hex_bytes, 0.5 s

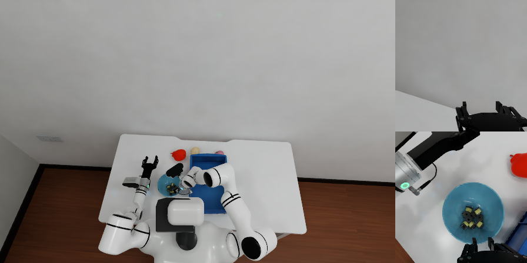R -96 1308 436, -25 96 15, 76 10 64, 26. L -264 1263 610, 15 6 99, 92 -36 -12, 62. Camera 1417, 1 84 54, 100 -1 0

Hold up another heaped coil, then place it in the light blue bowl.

703A716AD71E7C9C61912800800800800800800000
